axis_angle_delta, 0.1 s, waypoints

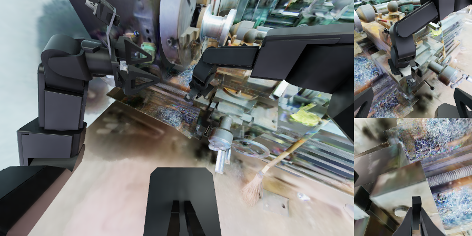R 607 -87 949, 21 -9 -97, 71 70 9, 9. L 481 101 1198, 29 -89 -35, -95 -31 -1, 100. Base. Camera 220 26 1376, 50 2 -87, 1 -100 -1

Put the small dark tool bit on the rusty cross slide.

right position: -1.1 0.0 12.1; rotation: 0.57 -0.10 -0.81 16.1; gripper: 0.0
left position: 0.0 0.0 0.0; rotation: 0.87 -0.32 0.39 0.3; gripper: 9.9
base: 0.0 0.0 0.0
